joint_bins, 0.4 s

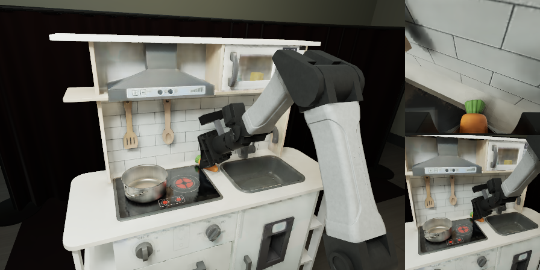R joints 0 121 69 15 -21 -14, 515 46 15, 74 35 -57, 42 -91 -1, 34. Camera -146 322 424, 86 -34 -39, -35 -94 4

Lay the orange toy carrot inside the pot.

142 96 72 181 148 150 0
